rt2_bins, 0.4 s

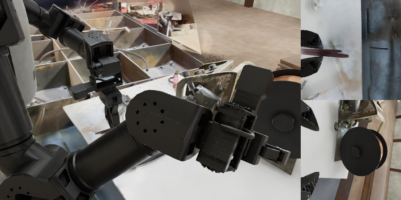R 491 -452 249, 77 30 -57, 38 -92 3, 92. L 314 23 41, 1 1 -100, -7 100 1, 17. Camera 66 -740 641, 40 75 -52, 88 -47 0

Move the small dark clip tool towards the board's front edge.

0 128 128 128 128 128 128 0 128 127 118 128 128 128 255
